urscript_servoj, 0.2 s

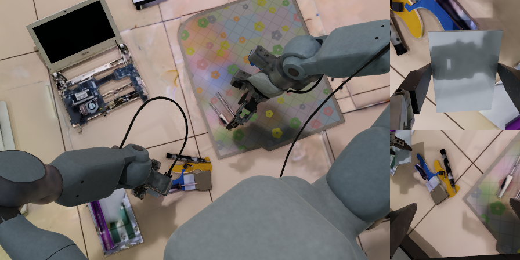R joints 10 15 -94 103 88 -23 -16, 288 -234 202, 5 54 -84, 43 -77 -47, 101. L joints -18 -81 117 -92 -13 17 27, 287 54 81, -6 -4 -100, -47 88 -1, 70. Camera 102 27 1467, 17 -12 -98, -58 -81 0
servoj([0.1801, 0.2590, -1.6452, 1.8051, 1.5442, -0.4034, -0.2787]) # right
rq_move(1) # right
servoj([-0.3092, -1.4165, 2.0485, -1.5981, -0.2289, 0.2916, 0.4679]) # left
rq_move(79) # left

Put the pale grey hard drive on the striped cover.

servoj([-0.3472, -1.3561, 2.1400, -1.6284, 0.0896, 0.1381, 0.4741]) # left
rq_move(182) # left
